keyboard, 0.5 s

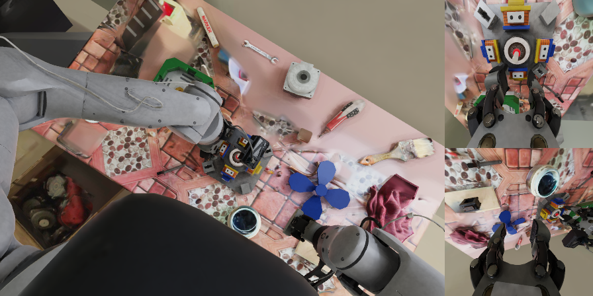R 167 938 -30, -25 96 16, -80 -29 52, 52. L -2 1027 157, 22 97 -12, -52 1 -85, 37. Camera 1078, 0 99 15, 100 0 0

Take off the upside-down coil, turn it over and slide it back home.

L> d1 s1 z15
